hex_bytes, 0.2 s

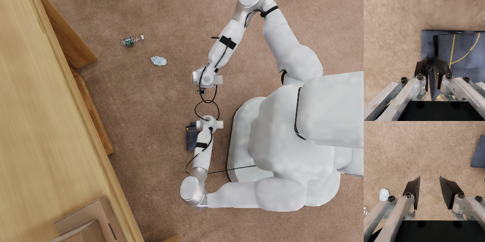R 103 1164 397, -1 99 14, 2 14 -99, 31. L 140 1340 213, 0 99 14, -1 14 -99, 12. Camera 1441, 0 98 18, 100 0 0

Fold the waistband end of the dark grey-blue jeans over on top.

800800800800800800ABF8077F485F800800800FFF
